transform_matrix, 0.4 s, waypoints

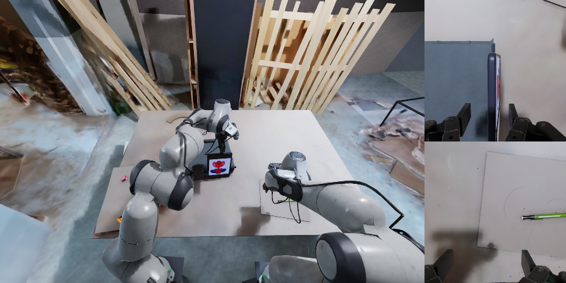R 402 -324 180, 0 0 -100, 2 -100 0, 88. L 620 -3 285, -8 -3 -100, -98 -17 8, 53. Camera -58 35 1109, 67 2 -74, 5 -100 2
right matrix: 1.000 0.017 -0.002 0.402 0.017 -1.000 -0.001 -0.324 -0.002 0.001 -1.000 0.180; gripper: 0.088
left matrix: 0.174 -0.982 -0.078 0.620 -0.984 -0.172 -0.034 -0.003 0.020 0.083 -0.996 0.285; gripper: 0.053

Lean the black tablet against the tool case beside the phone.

right matrix: 1.000 0.017 -0.003 0.403 0.017 -1.000 -0.001 -0.324 -0.003 0.001 -1.000 0.180
left matrix: 0.175 -0.981 -0.086 0.560 -0.985 -0.175 -0.014 0.040 -0.001 0.087 -0.996 0.309
